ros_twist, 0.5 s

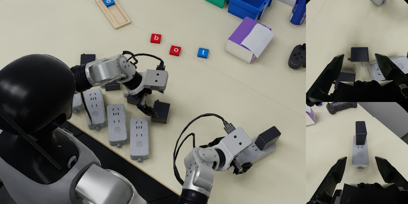R 323 -302 56, 72 -37 -58, -45 -89 1, 71. L 328 -42 63, 23 -56 -80, -92 -38 0, 77. Camera -134 -335 966, 43 29 -85, 56 -83 0

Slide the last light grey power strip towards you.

right_twist: {linear: {x: 0.000, y: 0.000, z: 0.000}, angular: {x: 0.00, y: 0.00, z: -0.01}}
right_gripper: {position: 0.072}
left_twist: {linear: {x: -0.002, y: 0.004, z: 0.004}, angular: {x: 0.00, y: 0.00, z: 0.00}}
left_gripper: {position: 0.078}
